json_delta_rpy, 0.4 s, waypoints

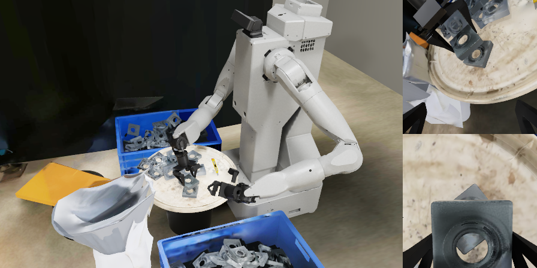R 459 121 80, -14 33 -93, 91 42 1, 75. L 383 319 162, 31 -81 -50, -83 3 -56, 89. Camera 881 1502 1352, -28 -78 -56, -94 34 0

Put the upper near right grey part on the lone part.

{"right": {"position": {"x": -6.5, "y": 6.5, "z": -33.6}, "rotation": {"roll": -0.5, "pitch": 0.7, "yaw": 0.4}, "grip": 0.60}, "left": {"position": {"x": 0.0, "y": 0.1, "z": 0.1}}}
